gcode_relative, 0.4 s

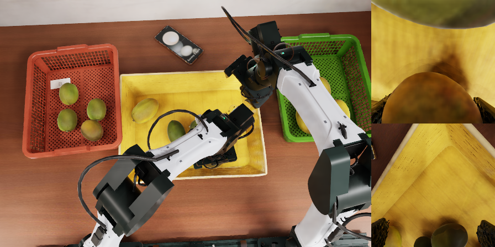R 419 -129 144, 26 25 -93, -69 -62 -36, 80. L 249 -47 36, -1 2 -100, 16 -99 -2, 65. Camera 41 24 898, 35 0 -94, -4 -100 -1

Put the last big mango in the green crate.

T1 G91 G1 X-6.0 Y44.4 Z-1.8 A0.0 B-0.1 C0.2 S81.1
T2 G91 G1 X1.6 Y18.4 Z34.1 A-1.0 B-0.2 C-0.9 S59.8
